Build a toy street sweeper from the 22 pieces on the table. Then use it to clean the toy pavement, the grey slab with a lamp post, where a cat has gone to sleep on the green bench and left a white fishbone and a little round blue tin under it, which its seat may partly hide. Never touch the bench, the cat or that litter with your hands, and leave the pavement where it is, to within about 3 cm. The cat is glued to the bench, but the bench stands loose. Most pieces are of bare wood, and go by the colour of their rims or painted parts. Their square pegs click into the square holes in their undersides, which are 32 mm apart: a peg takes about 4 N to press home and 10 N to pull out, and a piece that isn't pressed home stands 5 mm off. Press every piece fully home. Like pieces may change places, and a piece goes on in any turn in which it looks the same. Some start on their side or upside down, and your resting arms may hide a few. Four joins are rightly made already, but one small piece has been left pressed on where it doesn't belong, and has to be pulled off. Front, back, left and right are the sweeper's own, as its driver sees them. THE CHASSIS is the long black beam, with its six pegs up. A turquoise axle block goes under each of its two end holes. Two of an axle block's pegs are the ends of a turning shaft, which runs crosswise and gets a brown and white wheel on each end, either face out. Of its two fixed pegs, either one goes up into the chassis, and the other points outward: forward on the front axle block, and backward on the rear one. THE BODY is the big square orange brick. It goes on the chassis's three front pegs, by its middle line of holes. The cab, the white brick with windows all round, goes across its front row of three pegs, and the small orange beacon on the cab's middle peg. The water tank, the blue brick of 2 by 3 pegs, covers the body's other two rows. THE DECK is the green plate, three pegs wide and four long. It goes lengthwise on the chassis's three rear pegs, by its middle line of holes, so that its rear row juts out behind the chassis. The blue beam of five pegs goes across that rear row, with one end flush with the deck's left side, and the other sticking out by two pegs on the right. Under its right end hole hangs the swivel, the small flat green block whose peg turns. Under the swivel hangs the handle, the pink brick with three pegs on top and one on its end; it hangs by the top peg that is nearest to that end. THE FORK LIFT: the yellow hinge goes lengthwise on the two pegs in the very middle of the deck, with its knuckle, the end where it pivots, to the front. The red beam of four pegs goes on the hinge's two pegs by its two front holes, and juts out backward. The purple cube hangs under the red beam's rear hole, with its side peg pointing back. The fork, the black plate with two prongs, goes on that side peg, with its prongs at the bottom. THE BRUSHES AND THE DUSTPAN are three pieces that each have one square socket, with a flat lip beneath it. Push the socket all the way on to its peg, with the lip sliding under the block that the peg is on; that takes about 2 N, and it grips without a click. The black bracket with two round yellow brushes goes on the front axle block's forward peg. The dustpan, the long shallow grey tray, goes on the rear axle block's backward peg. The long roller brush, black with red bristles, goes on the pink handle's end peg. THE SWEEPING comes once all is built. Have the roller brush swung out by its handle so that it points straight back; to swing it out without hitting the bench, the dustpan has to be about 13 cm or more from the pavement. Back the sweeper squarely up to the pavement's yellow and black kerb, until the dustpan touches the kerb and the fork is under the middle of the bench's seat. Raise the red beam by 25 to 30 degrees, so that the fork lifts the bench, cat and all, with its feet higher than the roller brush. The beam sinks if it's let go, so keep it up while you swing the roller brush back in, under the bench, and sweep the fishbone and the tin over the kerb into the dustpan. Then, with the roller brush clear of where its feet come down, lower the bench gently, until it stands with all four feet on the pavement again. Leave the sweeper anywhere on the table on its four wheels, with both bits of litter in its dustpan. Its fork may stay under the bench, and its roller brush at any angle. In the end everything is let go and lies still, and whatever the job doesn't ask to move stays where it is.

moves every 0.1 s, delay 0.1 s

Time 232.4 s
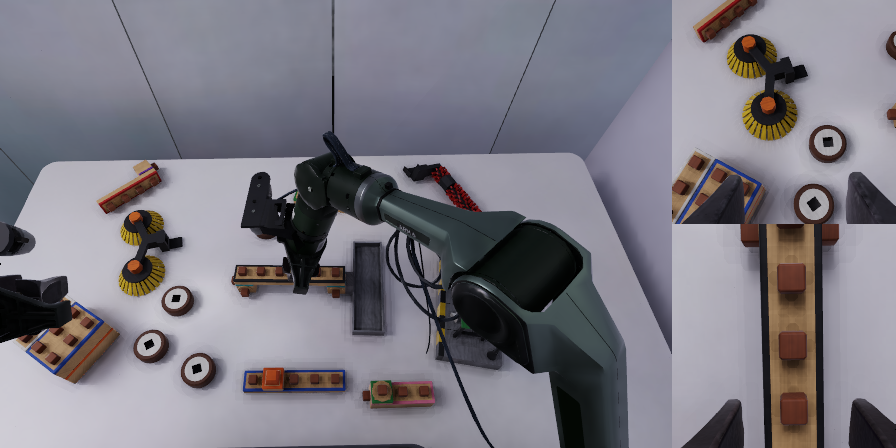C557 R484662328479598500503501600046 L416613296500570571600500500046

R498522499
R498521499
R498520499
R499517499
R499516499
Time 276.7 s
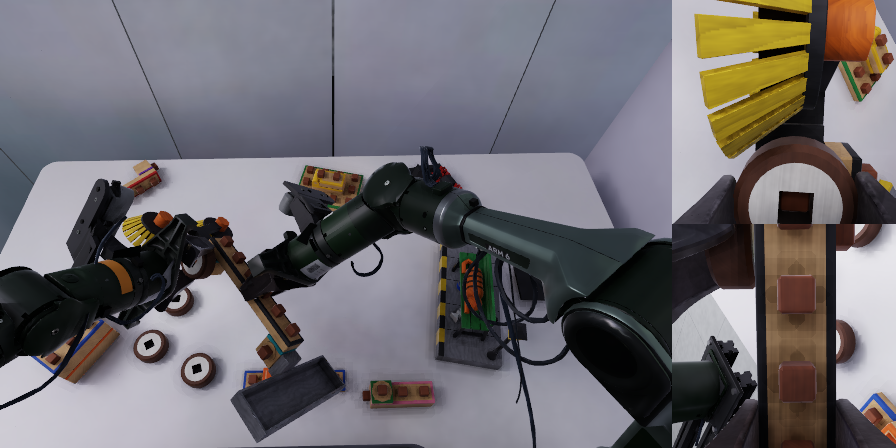C557 R471635303425562477548575544031 L454633313528574561555435553051

R500502501 L498499499
R501502501
R501502502
R501502502 L500498501
R501501502 L500498501
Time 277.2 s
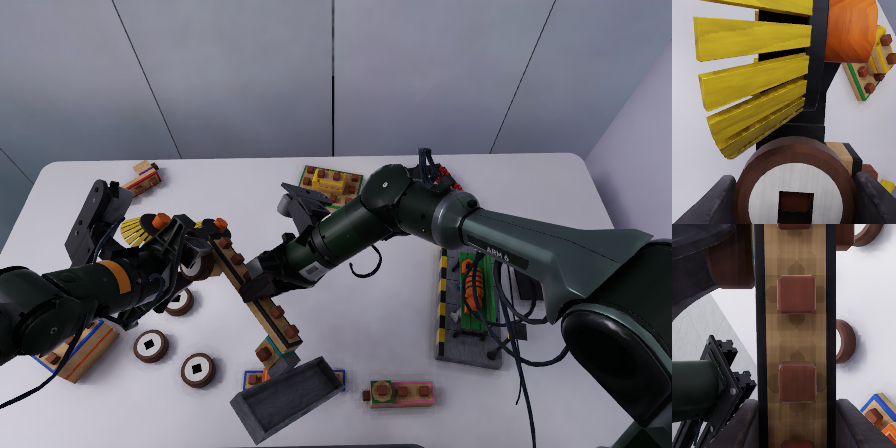C557 R471635303425562477548575545031 L454633313528575560555436554051

R501501502 L500498501
R501501502
R501501502
R501501502
R501501502
R501501501
R501501501
R501501501
R501501501
R501501501
R501501501
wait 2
L500500500501500500516
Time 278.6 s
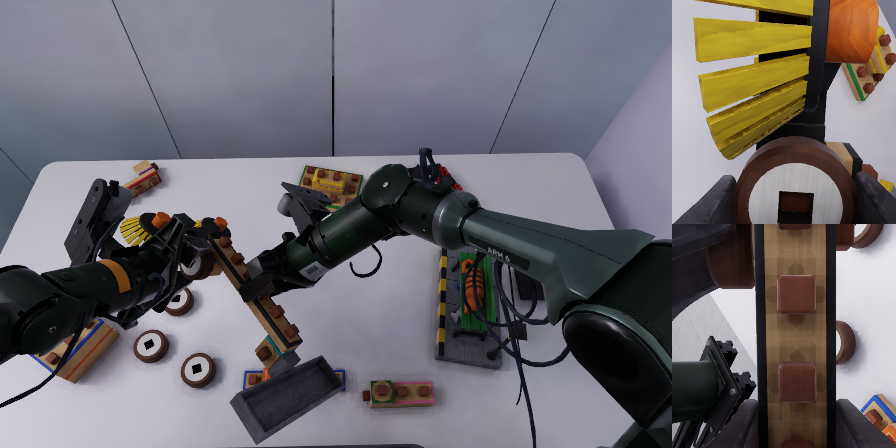C557 R471635303425562477548575545031 L454633313528575560555436554051

L500500500501500500516
L500500500501500499513
hold
hold
L501503499
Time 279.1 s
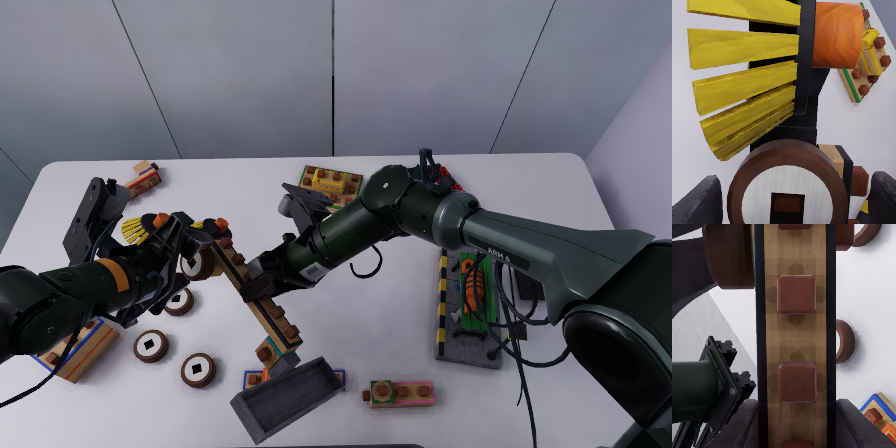C557 R471635303425562477549575545031 L454632313528574561554435553065

L500503499
L496494492
L493485486
L492482479499503503500
L493484476499506506500
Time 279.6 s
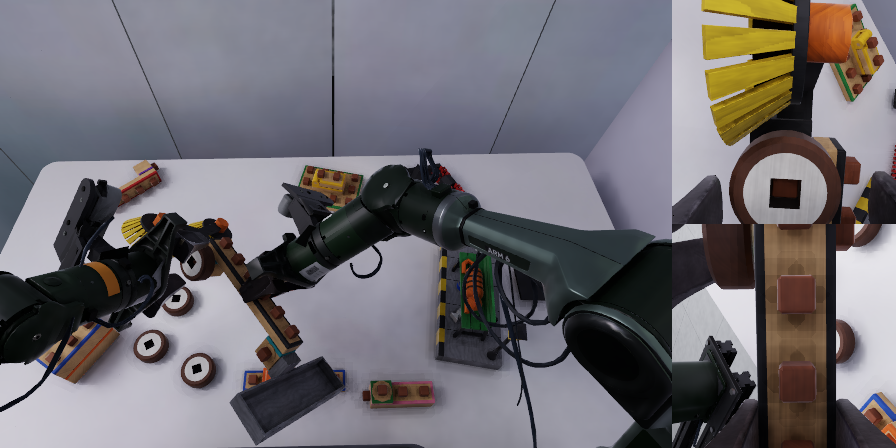C557 R471635303425562477549575545031 L453630311529573562554434553065

L498488475499511510500
L500491475499515513500
L497495475498516516500
L492498475497517518500
R501492513500506502490 L486502477494514517500
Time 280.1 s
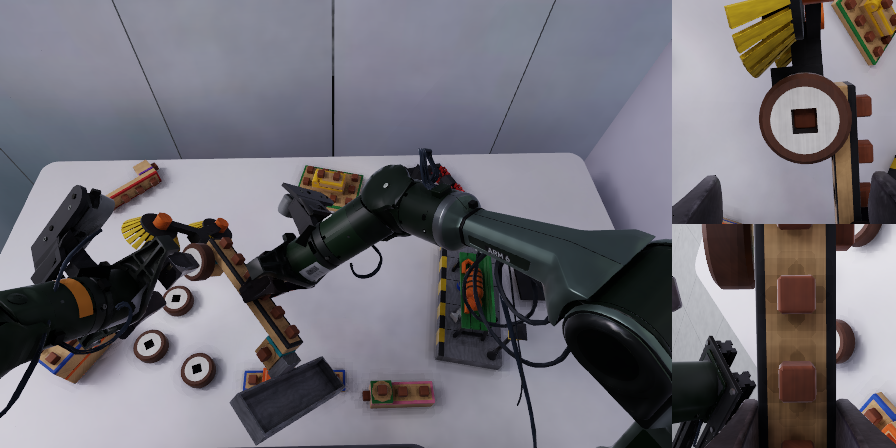C557 R471635303425562477549575545031 L451626301528578556569443545065

R502483526500511505490 L481504479490511517500
R502482527500512505490 L485504485491507512500
R503476532501514506490 L484507491487504510500
R504472534501515507490 L483511496484501509500
R503476528500513506490 L487510498486501507500
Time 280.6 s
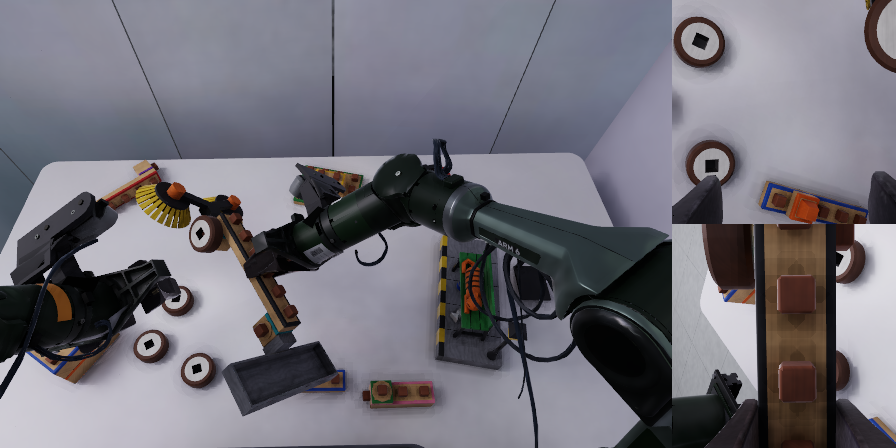C557 R472631311421560487551577539031 L444627295519588544583462540065

R505473531500514507490 L487518505484501507500
R507471532500515508490 L486524513482502508500
R506475527501513507490 L489520513484502506500
R503482518501508505490 L491524516487505506500
R501489509501504503490 L491528519488507506500
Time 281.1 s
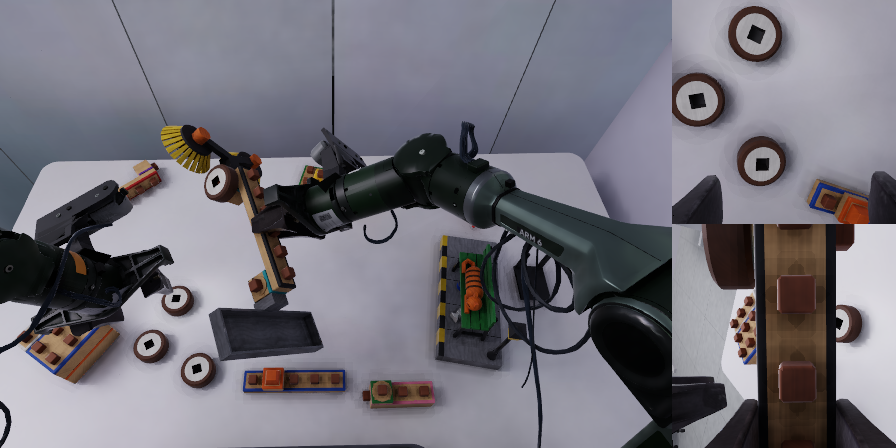C557 R474623323416554501552580529031 L437634298510596525587479545065

R500492503 L491531523489509506500
R499493502 L492534525491511506500
R499493502 L493535526493513505500
R499494502 L494534524494513505500
R499494502 L495534522495514505500
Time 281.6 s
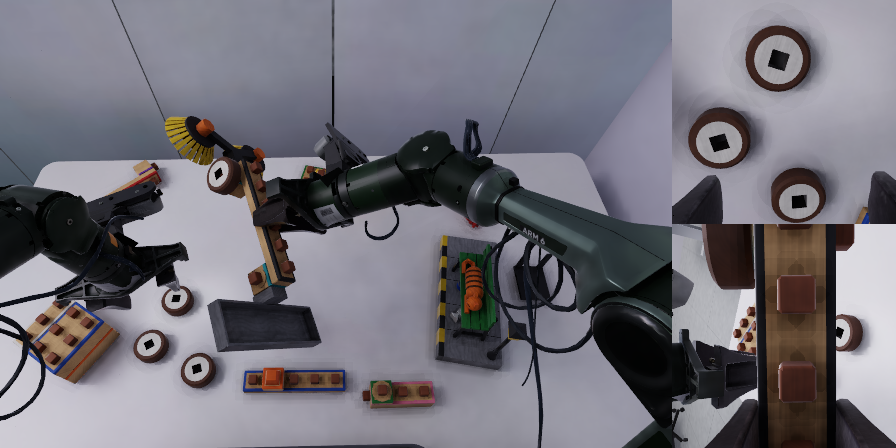C557 R474622324415553503552581528031 L433647307504599511593492535065

R499495501 L495532519496514505500
R499497501 L495529516496514505500
L496521512497510504500
L496517510498509504500
L497515508499508503500
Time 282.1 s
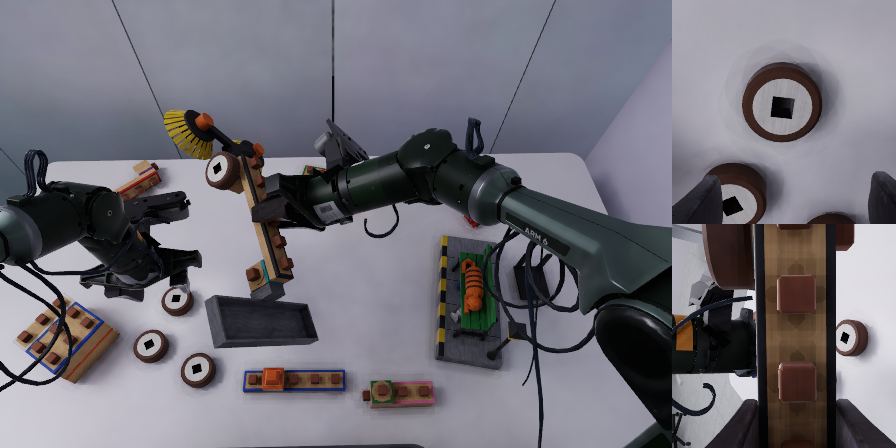C557 R474621325415552504551581528031 L432658313501600504598498519065

L497515507499508503500
L498513506498507503500
L498512506498506502500
L498510506499505502500
L498510505499505502500
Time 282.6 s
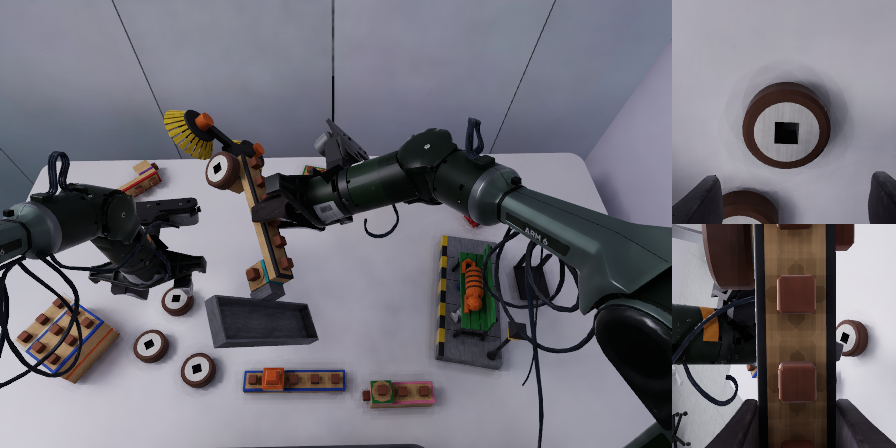C557 R474621325415552504551581528031 L431663315499600503599501510065

L498510505499505502500
L498508504499504502500
L498506503499503502500
L498503503
L498502502
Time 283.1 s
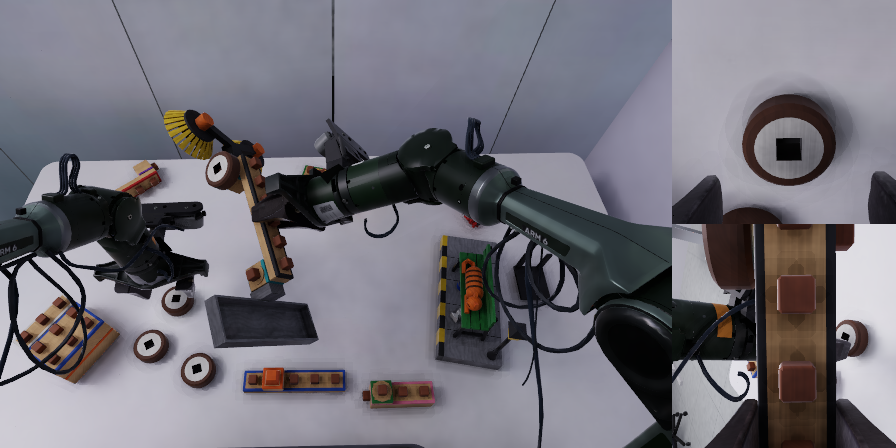C557 R474621325415552504551581528031 L430666316498600503600502506065

L498502502
L498502501
L499502501
hold
hold
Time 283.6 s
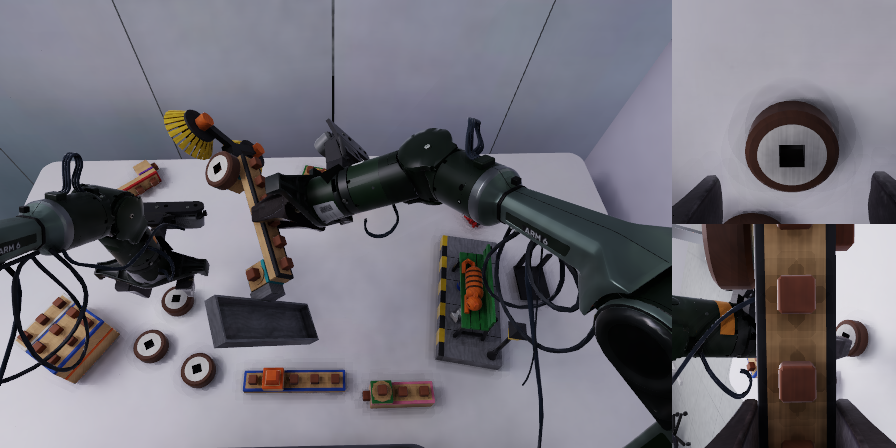C557 R474621325415552504551581528031 L430666317497600503600503505065

hold
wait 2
L499509499
L499516499
L499517499
L499517499
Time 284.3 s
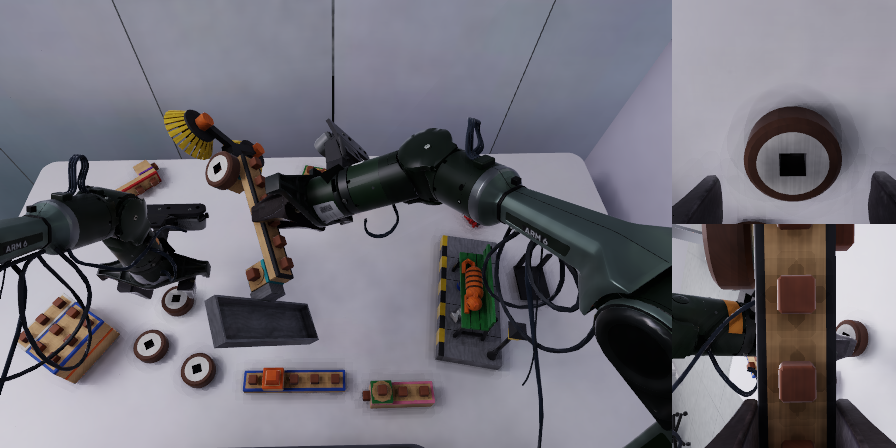C557 R474621325415552504551581528031 L430669317497600502600503504065

L500515499
L500514499
L499513498
L499510498
L499510498
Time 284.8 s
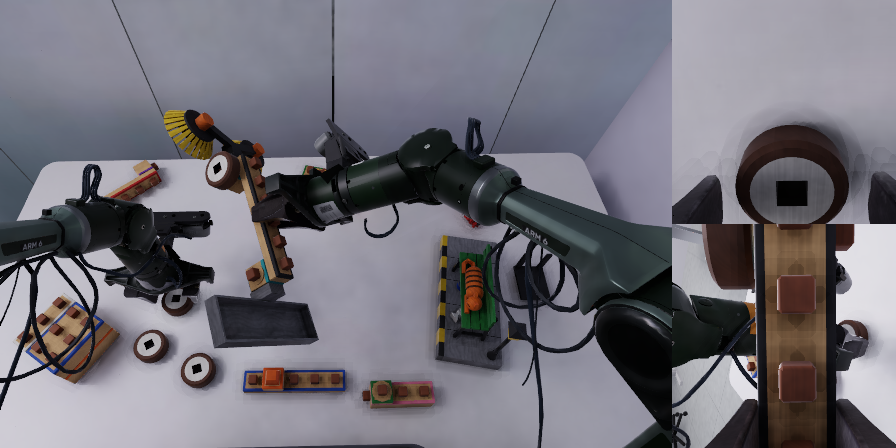C557 R474621325415552504551581528031 L430674317497600502600503504065

L499510498
L499511498
L499508498
L499505498
L499503497
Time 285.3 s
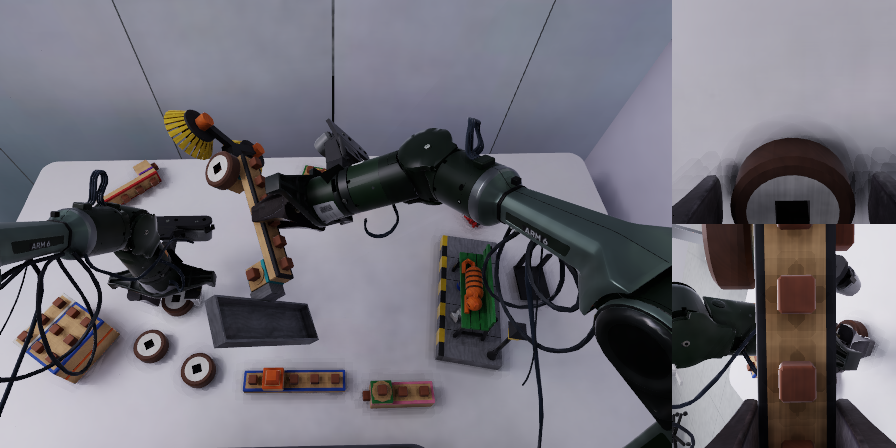C557 R474621325415552504551581528031 L430677317497600502600503504065

L500503497
L500503497
L499502498
hold
L500500500500499499460
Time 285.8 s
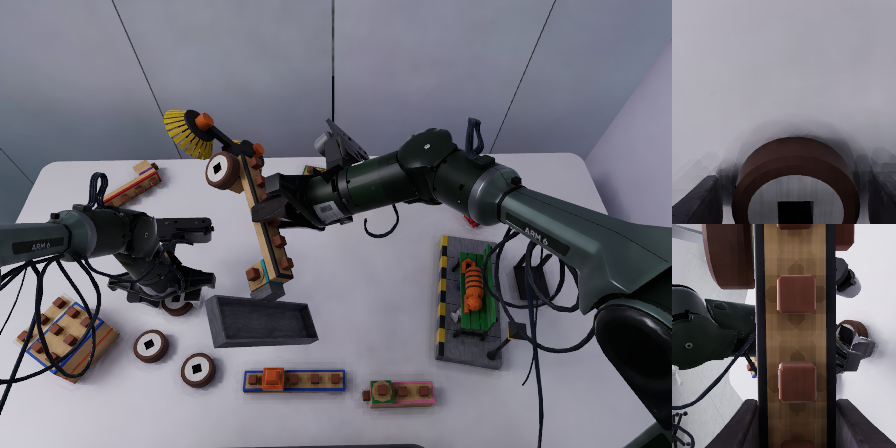C557 R474621325415552504551581528031 L430678317497600502600503504065

L500500500500499499460
L501500500500500500460
L501500500500500500460
L500500500500500500460
hold
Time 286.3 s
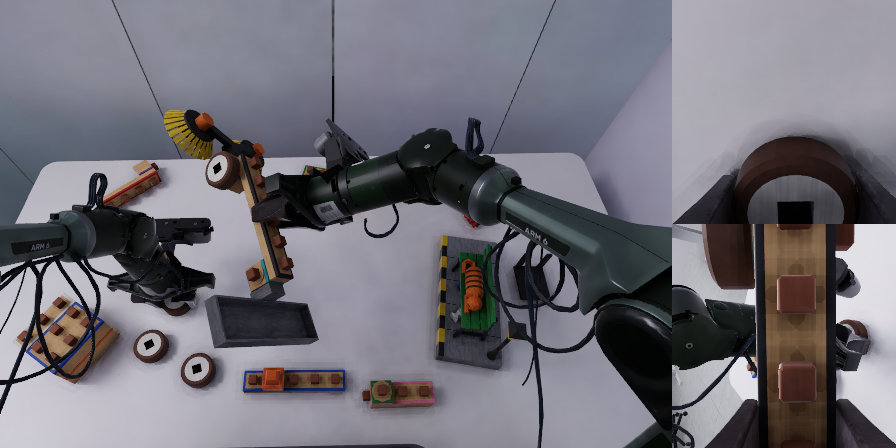C557 R474621325415552504551581528031 L430678317497600502600503504051

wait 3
L500488500
L500477500
R504502501498501499490 L507466494501497496490
R507504501496502499490 L513459490502494493490
R507504501496502499490 L514467491502494493490
R511507501494503498490 L518471484501493491490
R515510499492504498490 L522471479501492489490
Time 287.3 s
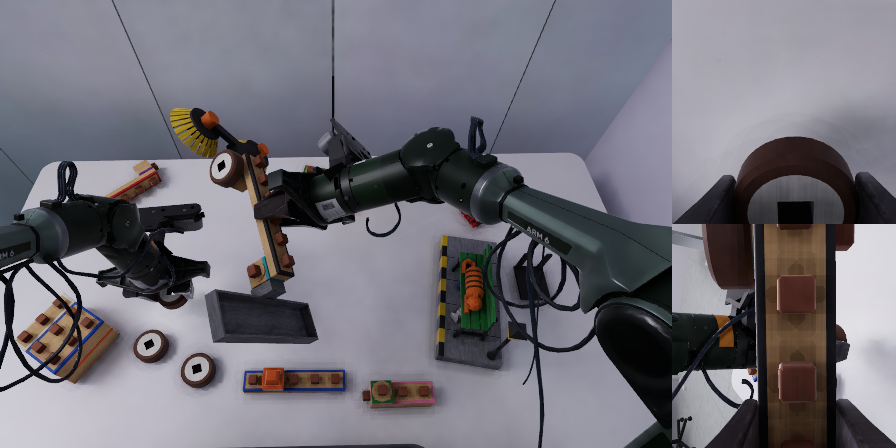C557 R475621326415552505551582525031 L432667315502600505599498510051

R516512498491504497490 L524470477501491488490
R519512492491503497490 L526469476501491487490
R521509487492502497490 L527468474501491485490
R521507485493501497490 L526471475501492486490
R518506482494499497490 L527471474501492485490
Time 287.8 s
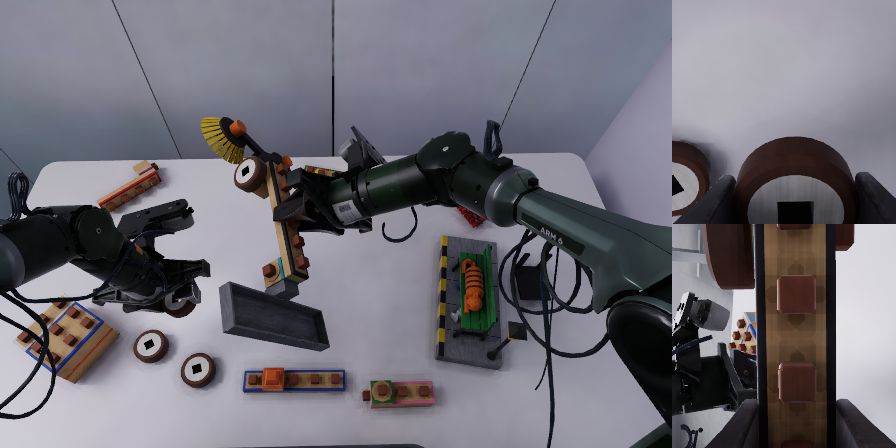C557 R482624326417555505555582513031 L441656307517598510596481521051

R516507479496498496490 L527470473501492484490
R513507478497497496490 L525472475500493485490
R509507474499495496490 L525471473500494484490
R507506472500493497490 L525471471500494483490
R505505473501492497490 L523473473500495484490
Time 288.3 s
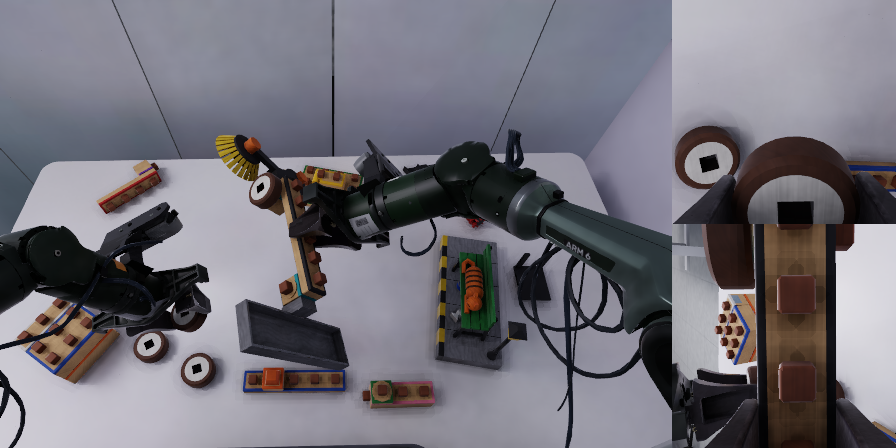C557 R487626320419558503558581510031 L450646297535593515588463531051

R493511471503489497490 L522476474500496485490
R481517469505486496490 L520477475500496486490
R480517472505487497490 L516481480499497489490
R478523481502491496490 L515483482499498490490
R478527488500495496490 L514485484499499490490
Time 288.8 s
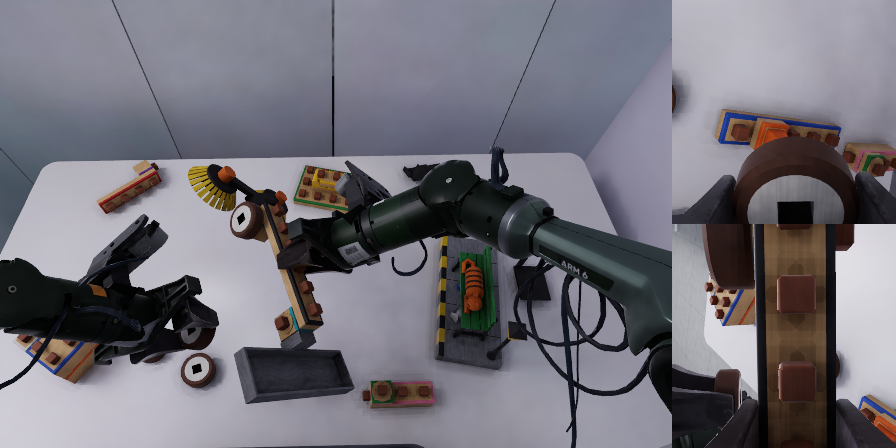C557 R482629310421560495558578523031 L457638289549585519577448536051

R478528492498497497490 L514487484499499491490
R485518495 L511490487499500493490
R488514497499499499490 L509491490500500494490
R489512498499499498490 L508492491500501495490
R489514498498500498490 L508493492500501495490
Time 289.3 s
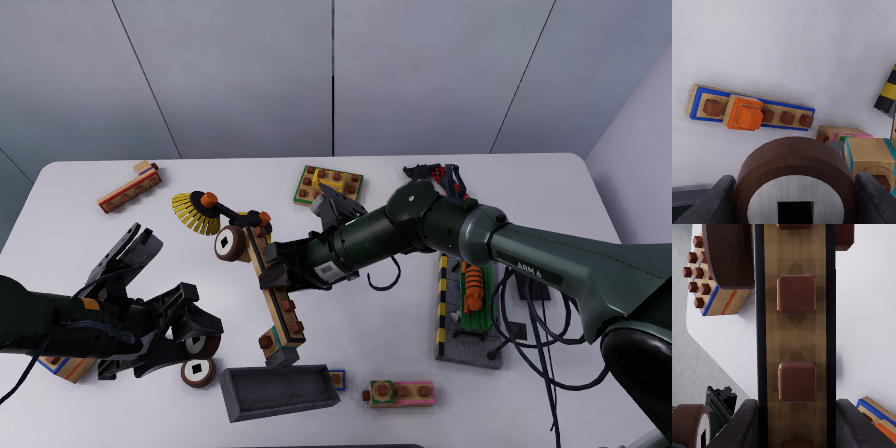C557 R476637308423563492560576523031 L460635285555581520572442538051

R491513497 L508493493500501496490
R493512497 L507493493500501496490
R493510497498500499490 L507493494501501496490
R493509498 L506494494501500496490
R494509497498500498490 L506494495501501497490
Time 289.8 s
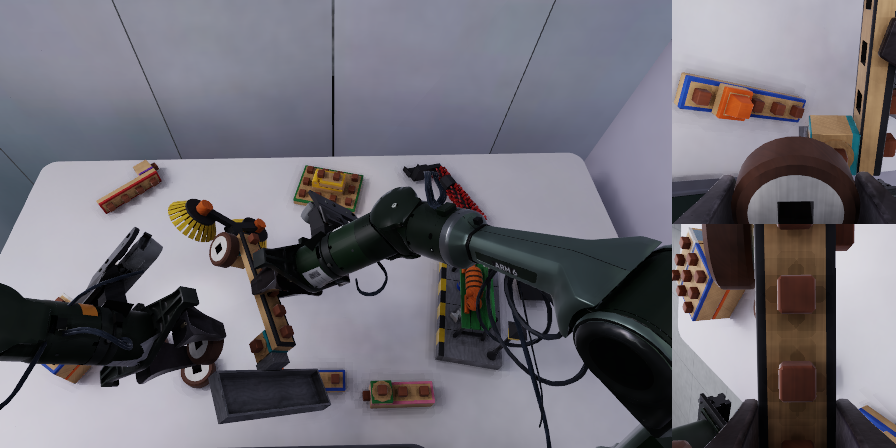C557 R473642308424564492562576521031 L462634283558579519570440539051

R494508497 L506494496501500497490
R496506497 L505494498
R498505497 L505494499
R499504497 L504494499
R499503497 L504494499
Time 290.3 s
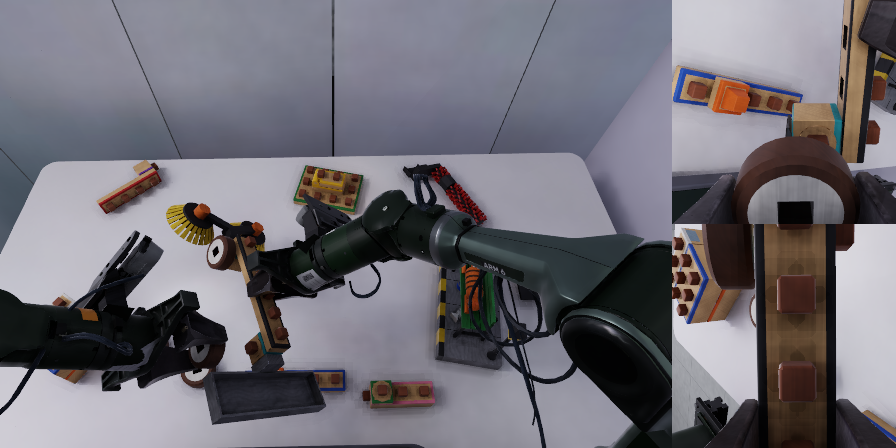C557 R471644308425565492563575520031 L463634282558579519569439539051

R499502497 L504495499
R499502497 L503496499
R499502497 L502497500
R500502498
hold
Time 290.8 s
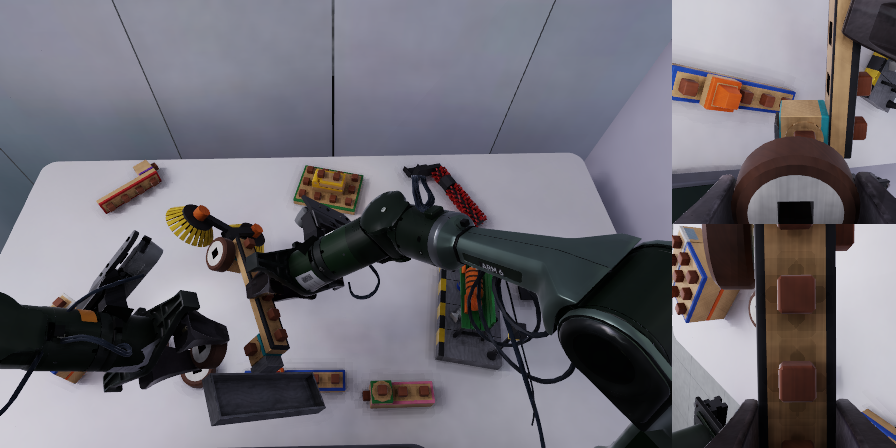C557 R471644307425565491563575520031 L463633282560578520568438538051

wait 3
L502501501
L504503501
L506505501500501500490
L506508501
L506510500
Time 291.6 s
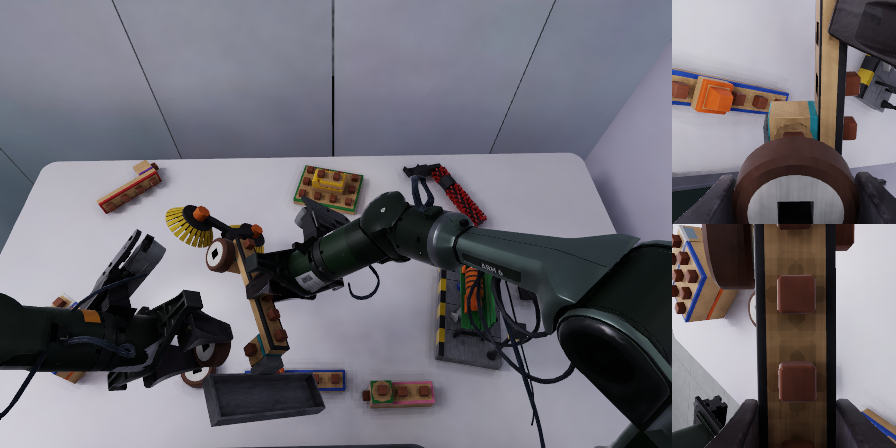C557 R471644307425565491563575520031 L465632283561577521568436537051

L504510500
L504510500
L505510500499501500490
L506511500
L506512499
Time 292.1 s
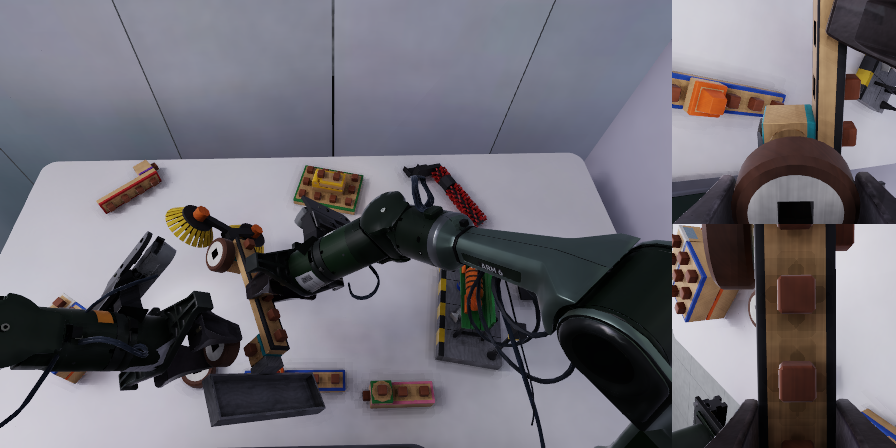C557 R471644307425565491563575520031 L467634283561576521567436537051

L506512500
L503510500
L504509500
L505510499
L506511499
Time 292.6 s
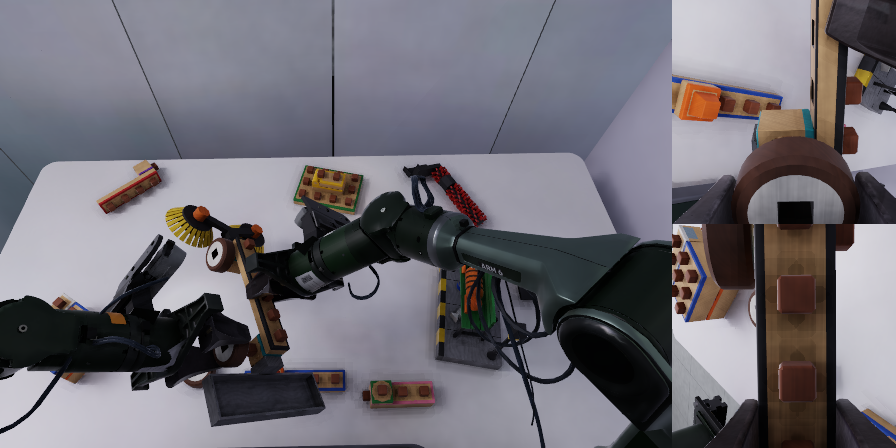C557 R471644307425565491563575520031 L470636283562576521567435536051

L503509499
L501507499
L500506499
L500507498
L499506498
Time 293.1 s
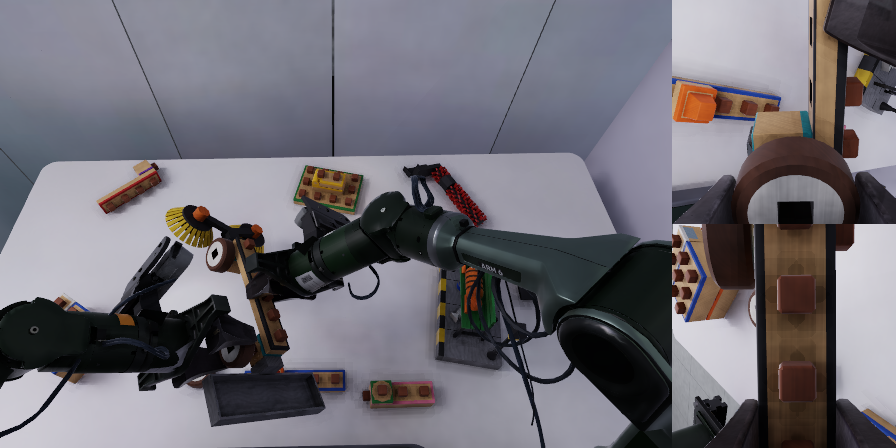C557 R471644307425565491563575520031 L471637284562576521567435536051

L499506499
L499505499
L499504499
L499502499
hold
